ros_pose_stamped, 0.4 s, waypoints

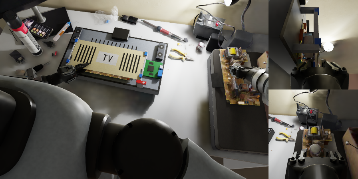R 413 -532 181, 66 6 -75, 10 -99 0, 49. L 365 67 105, 60 -80 -1, 1 0 100, 21. Camera -36 -206 865, 39 7 -92, 17 -99 0
right_pose: {position: {x: 0.4129, y: -0.5316, z: 0.1805}, orientation: {x: -0.934, y: -0.048, z: -0.354, w: 0.016}}
right_gripper: {position: 0.0485}
left_pose: {position: {x: 0.3648, y: 0.0669, z: 0.1049}, orientation: {x: 0.672, y: 0.227, z: 0.224, w: 0.668}}
left_gripper: {position: 0.0208}

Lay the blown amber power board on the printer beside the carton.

right_pose: {position: {x: 0.3931, y: -0.5338, z: 0.2188}, orientation: {x: -0.934, y: -0.048, z: -0.353, w: 0.016}}
right_gripper: {position: 0.0491}
left_pose: {position: {x: 0.3460, y: 0.0928, z: 0.1077}, orientation: {x: 0.672, y: 0.226, z: 0.223, w: 0.669}}
left_gripper: {position: 0.0216}
